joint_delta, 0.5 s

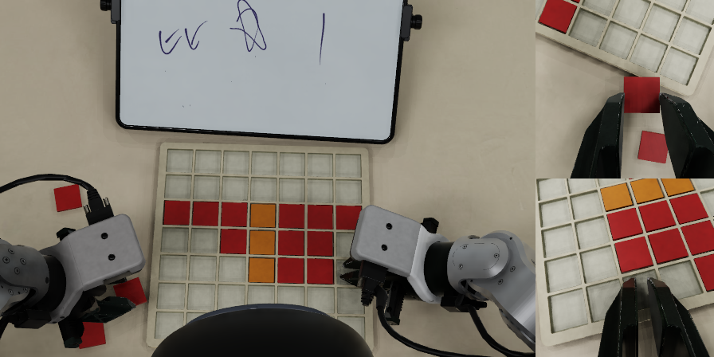R joints -25 -66 37 -13 33 24 39, 253 -102 14, 22 68 -70, 95 -30 1, 8. L joints -42 73 -46 -25 -44 45 -35, 232 120 42, 15 -51 -85, -95 -32 3, 24. Camera -4 7 864, 39 -3 -92, -4 -100 2

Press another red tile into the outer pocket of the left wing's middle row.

R495501505501502512506499 L276304350700647529301488
